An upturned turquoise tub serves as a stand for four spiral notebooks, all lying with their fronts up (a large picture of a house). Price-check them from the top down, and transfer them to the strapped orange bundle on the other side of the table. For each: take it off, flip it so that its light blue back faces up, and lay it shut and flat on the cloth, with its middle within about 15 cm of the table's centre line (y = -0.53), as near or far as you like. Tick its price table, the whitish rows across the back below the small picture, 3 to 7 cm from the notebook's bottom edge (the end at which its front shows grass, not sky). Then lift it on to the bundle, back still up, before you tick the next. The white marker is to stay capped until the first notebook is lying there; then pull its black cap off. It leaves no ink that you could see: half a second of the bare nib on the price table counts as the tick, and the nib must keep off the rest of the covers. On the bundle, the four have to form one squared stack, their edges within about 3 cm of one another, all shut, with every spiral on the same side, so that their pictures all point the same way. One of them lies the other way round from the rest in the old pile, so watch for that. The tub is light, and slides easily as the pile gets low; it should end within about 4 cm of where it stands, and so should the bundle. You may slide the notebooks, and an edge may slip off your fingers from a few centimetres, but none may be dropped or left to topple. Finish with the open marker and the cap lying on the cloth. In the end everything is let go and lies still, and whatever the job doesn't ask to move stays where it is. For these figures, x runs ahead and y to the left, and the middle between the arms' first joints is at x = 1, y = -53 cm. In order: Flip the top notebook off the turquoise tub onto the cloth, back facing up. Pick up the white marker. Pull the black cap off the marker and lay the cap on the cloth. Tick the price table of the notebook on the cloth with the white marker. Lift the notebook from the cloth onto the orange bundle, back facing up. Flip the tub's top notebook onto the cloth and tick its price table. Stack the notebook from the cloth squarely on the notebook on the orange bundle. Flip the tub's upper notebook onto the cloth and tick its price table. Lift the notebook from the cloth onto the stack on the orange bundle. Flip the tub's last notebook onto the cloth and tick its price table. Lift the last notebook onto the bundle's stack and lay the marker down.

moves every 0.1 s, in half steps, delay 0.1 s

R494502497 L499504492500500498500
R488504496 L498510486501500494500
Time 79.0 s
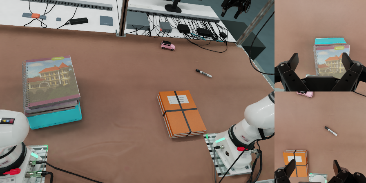C552 R654608469498599486599504516088e669557363 L394602435496600500596504528089e410553318

R450516480501502504460 L494534448505498482464
R412526467503506509460 L489554413511498469464
R370538448502508512460 L483574372516498458465
R347542429504510517460 L479584339519498452483
R340542418504512517467 L484590322522496449500
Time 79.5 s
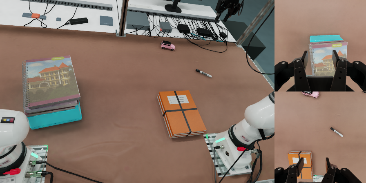C552 R638613466494599487599508514046e668556361 L391612425513599503595487530053e410552307

R343542412506514517476 L493592317524496447500
R348542411506514517492 L498594322524496447500
R349544411505514519500 L501594330526496447500
R351544413505514519500 L504592339526494447500
R353544415505514519500 L505590347526494447500
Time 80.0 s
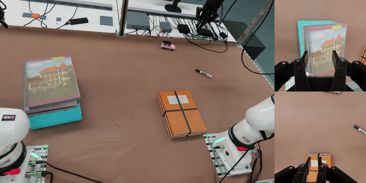C552 R606622454482598490598519509022e665553352 L386631393545588513583453530053e410552281

R353544417504514517500 L503588355528494448500
R352542419504514517500 L505584361528494448500
R352540421503514519500 L512582395531496442500
R352540423503514519500 L519580426532496434500
R354540424503514519500 L523584465533498426500
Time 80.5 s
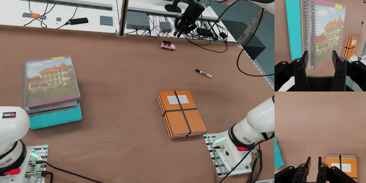C552 R579631443472596493596528504022e662553348 L384648369569568525563426525053e408554272

R353540426503514519500 L517588492529500427500
R400528449502512512500 L505580509520502448500
R396530452500512512500 L496586516512506457500
R433518474499510510500 L487570518509506467500
R406526468500510514500 L485570518514506462500
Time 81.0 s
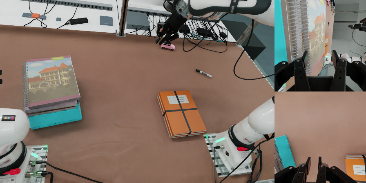C552 R554638430464593498593536499022e659553347 L390661365590526536524404510053e394554301

R429518475498508512500 L482564513513504466500
R400528463500510512500 L490570513513502466500
R376534451500510514500 L498574512513502466500
R351542441499512518500 L504556515512500473500
R338550435501512518500 L504538515509498483500
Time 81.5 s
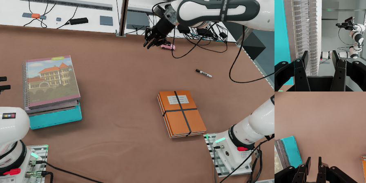C552 R538643425458591501590542496022e654555349 L391672367594506535506400504053e386566336

R335552439502512516500 L498514514507498491500
R334550445502510516500 L492494511507498497500
R332546449502510516500 L488484510506496499500
R327542454502510516500 L488484510506496499500
R323540455501506520500 L491484509506496499500
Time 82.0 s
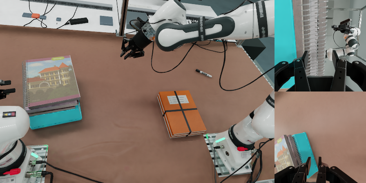C552 R506654410447585506584553491022e640562357 L392677367594502534501400503053e382574344

R320538457502504525500 L491484509506496499500
R320534459503498531500 L491486507506496499500
R320532459503494535500 L495490505
R322530459503490537500 L497494504
R322528459505488537500 L502496502
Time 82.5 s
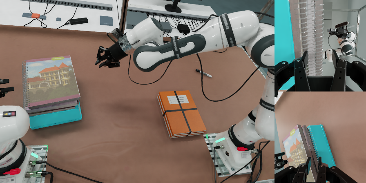C552 R476662398433574505573567493022e623576362 L391675368594500535500400501053e381574344

R341524466503488531500 L504496503
R360522473504492525500 L504498501
R387516483504494517500 L504498501
R407508488504496511500
R434500498505498507500
